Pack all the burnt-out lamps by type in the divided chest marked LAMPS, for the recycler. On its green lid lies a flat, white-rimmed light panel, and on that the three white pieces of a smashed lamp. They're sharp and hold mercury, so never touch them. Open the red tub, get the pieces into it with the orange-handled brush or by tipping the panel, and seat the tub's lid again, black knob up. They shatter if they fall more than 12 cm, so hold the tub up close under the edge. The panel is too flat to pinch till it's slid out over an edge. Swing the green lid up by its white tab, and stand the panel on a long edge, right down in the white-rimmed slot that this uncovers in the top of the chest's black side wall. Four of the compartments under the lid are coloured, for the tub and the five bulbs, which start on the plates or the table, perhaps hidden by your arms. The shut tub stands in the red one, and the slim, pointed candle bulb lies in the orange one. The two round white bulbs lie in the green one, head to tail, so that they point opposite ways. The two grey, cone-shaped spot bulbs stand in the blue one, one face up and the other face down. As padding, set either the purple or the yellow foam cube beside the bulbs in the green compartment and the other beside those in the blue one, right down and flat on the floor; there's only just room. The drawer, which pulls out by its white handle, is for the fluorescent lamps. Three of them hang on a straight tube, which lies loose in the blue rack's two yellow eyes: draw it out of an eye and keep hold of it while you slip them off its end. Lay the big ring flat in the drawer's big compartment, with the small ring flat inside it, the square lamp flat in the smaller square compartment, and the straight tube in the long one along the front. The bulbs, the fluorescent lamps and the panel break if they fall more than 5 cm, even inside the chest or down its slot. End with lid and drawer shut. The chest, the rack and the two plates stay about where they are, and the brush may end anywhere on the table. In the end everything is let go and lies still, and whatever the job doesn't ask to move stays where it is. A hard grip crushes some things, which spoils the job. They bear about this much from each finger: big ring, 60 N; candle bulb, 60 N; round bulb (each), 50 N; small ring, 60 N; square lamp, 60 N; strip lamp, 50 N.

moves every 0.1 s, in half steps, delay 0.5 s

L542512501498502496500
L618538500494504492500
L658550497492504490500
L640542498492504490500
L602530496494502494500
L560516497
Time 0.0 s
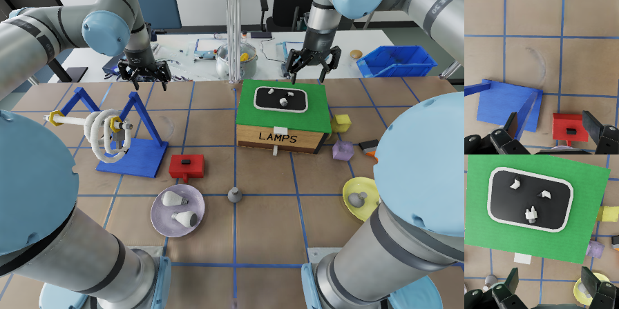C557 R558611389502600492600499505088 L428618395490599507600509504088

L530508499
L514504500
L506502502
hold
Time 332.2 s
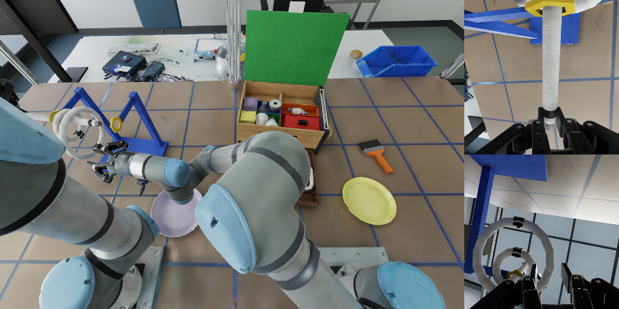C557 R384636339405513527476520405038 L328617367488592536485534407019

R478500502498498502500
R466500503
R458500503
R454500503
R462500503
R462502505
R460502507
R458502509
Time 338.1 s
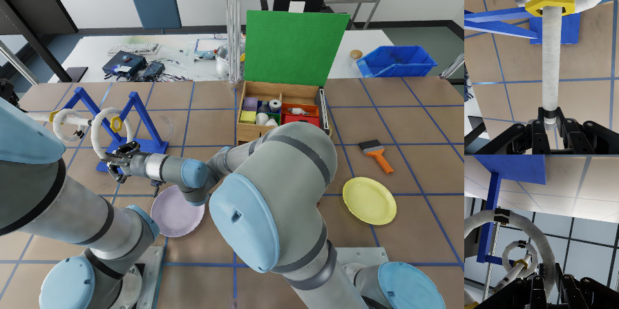C557 R398633336404512526476519405018 L328617367488592536485534407019

R504342508
R508328508496502494490
R508360508496502494490
R514352506494506490490
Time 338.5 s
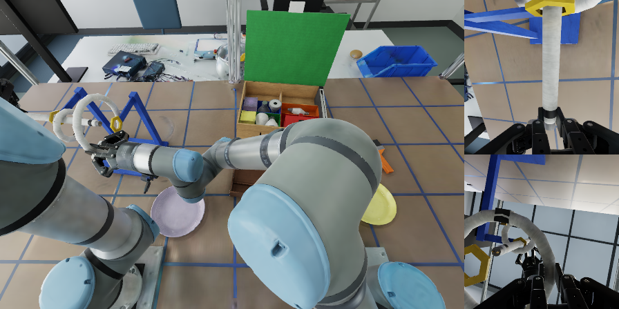C557 R397616332404512526476519405018 L328617367488592536485534407019

R522350502488512478490
R532340499479516468490
R528370496484514472490
R524406494488510480490
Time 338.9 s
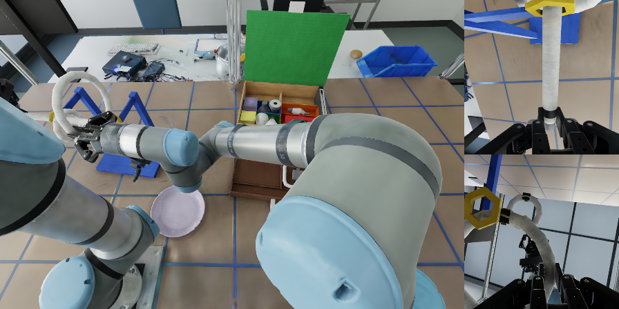C557 R397596333404513526476518405018 L328617367488592536485534407019

R516442494494506488490
R510468496496504494490
R506480498
R504486498
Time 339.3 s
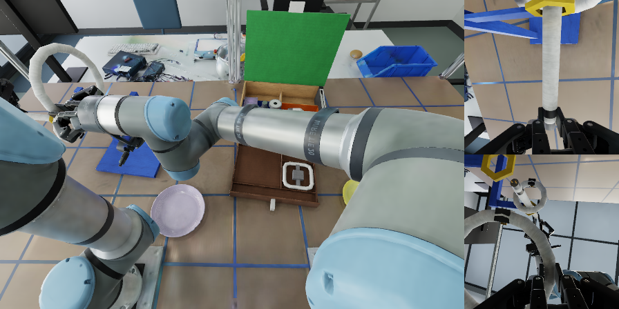C557 R399579334407522529474515405018 L328617367488592536485534407019

R502490498
R502494500
hold
hold
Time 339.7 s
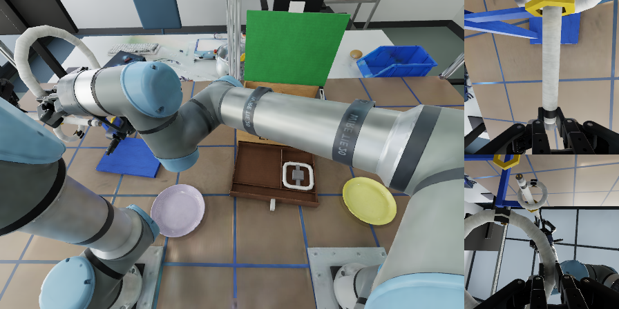C557 R401571333410529531472513405018 L328617367488592536485534407019

hold
hold
hold
R500504500
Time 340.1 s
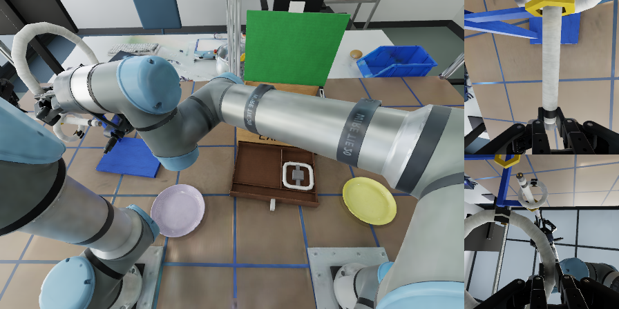C557 R402570333410530531471513405018 L328617367488592536485534407019

R498506500
R498506500
R498506500
hold
hold
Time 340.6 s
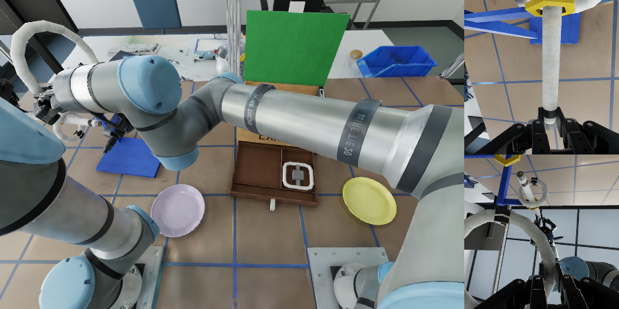C557 R402569333410530532471513405018 L328617367488592536485534407019

hold
hold
hold
R508516510498502496490
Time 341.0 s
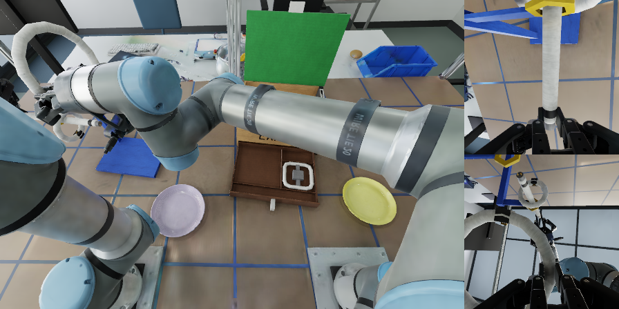C557 R402570333410530531471513405018 L328617367488592536485534407019

R531564533490510484490
R569640567475524466490
R624724598461538447490
R613696584465534453490
R668756587455544437490
R635694560465534453490
R697752555455542435490
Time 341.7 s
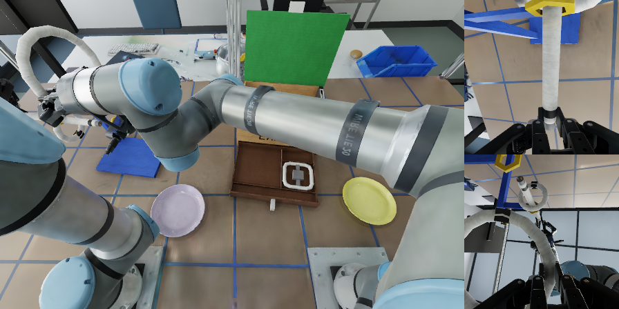C557 R403573334411533532470512405018 L328617367488592536485534407019

R659692535465532451490
R728746520455542433490
R682688509465532449490
R748728484455540431490
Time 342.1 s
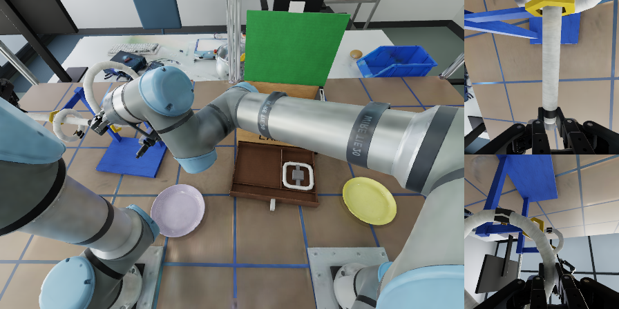C557 R414595344423552537460506409018 L328617367488592536485534407019

R696670479465530447490
R751696450455534433490
R695644455465526449490
R737656428459528439490
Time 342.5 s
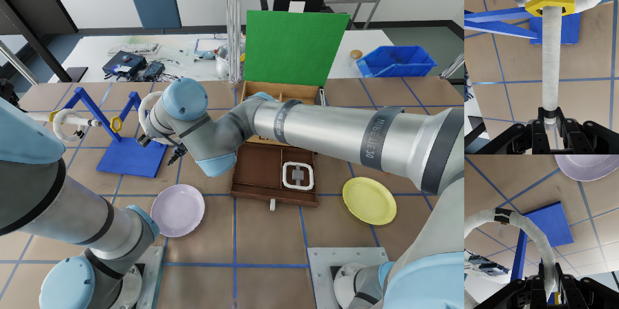C557 R438626350448577536445502416018 L328617367488592536485534407019

R681612439469520455490
R705614420465522449490
R699600413465520449490
R673582419469516457490
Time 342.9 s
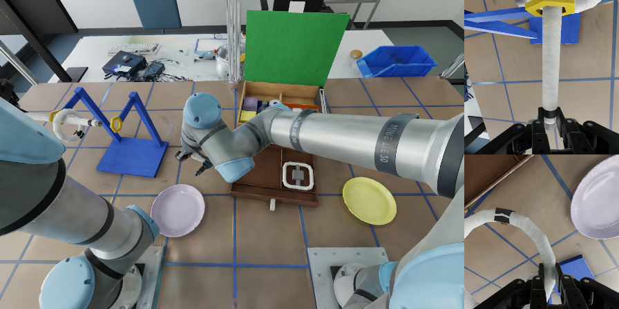C557 R464650348475593527435504424018 L328617367488592536485534407019

R625556440477512468490
R577532461486508480490
R542514479492504490490
R520506492496502496490
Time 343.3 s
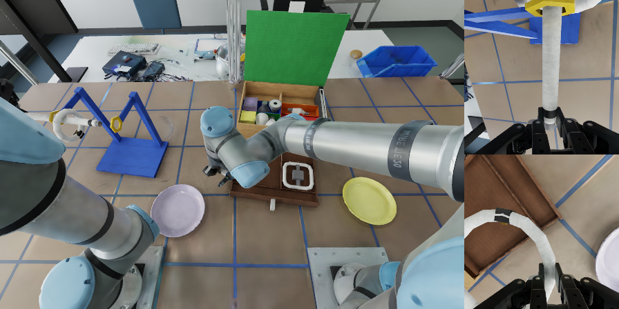C557 R486665341495599516430508429018 L328617367488592536485534407019

R510500496
R504498500
hold
hold
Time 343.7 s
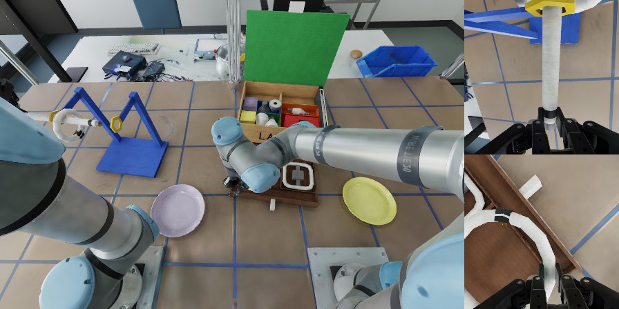C557 R505675332514599503427512433018 L328617367488592536485534407019

hold
hold
hold
R500504512
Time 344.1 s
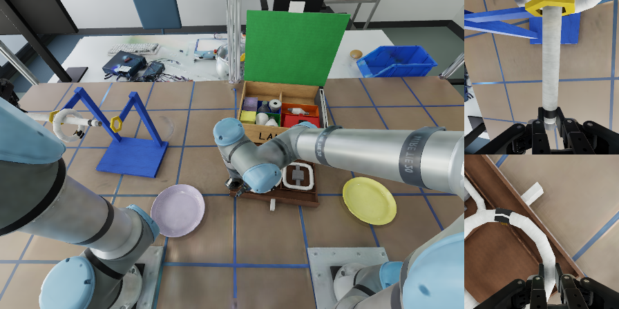C557 R507675331515599501427512433018 L328617367488592536485534407019

R500508522
R503512534
R505516540
R505518544
R505518544
R505522542
R505526540
R505532538500500498490
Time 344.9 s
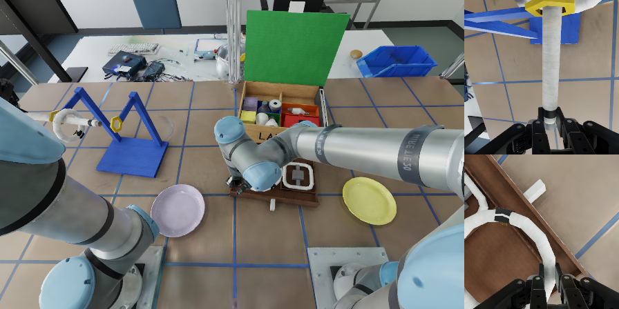C557 R508675333515599502427512433018 L328617367488592536485534407019

R505534538
R505536538
R505528530
R502526520
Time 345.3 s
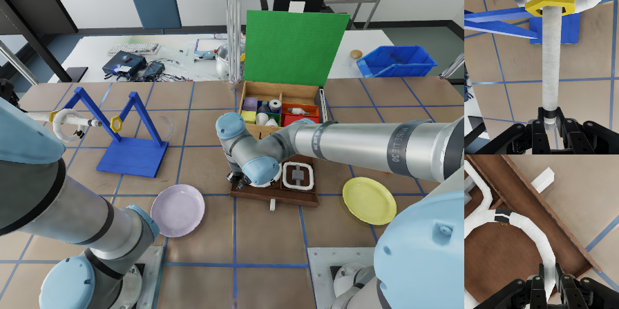C557 R508677338514599502427512433018 L328617367488592536485534407019

R502524512
R502522506
R500520504
R502516502
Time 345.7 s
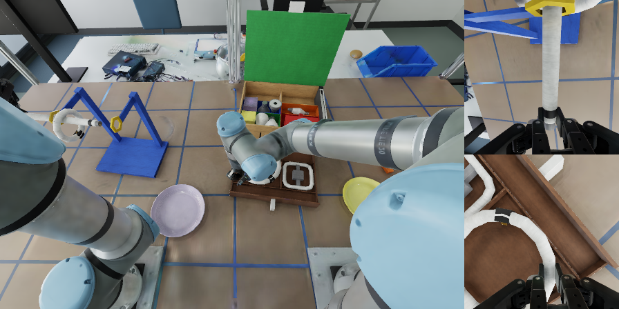C557 R508681342515599502427512433018 L328617367488592536485534407019

R502512500
R502508500500500498514
R502506498500500498511
R502504498500500498511
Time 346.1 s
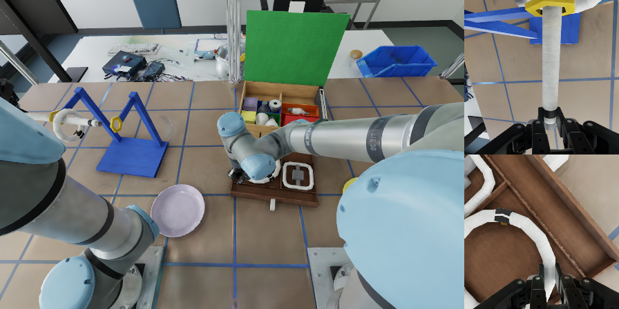C557 R509684344515599502427512433018 L328617367488592536485534407019

R500504498500500500511
R500502498500500500506
hold
hold
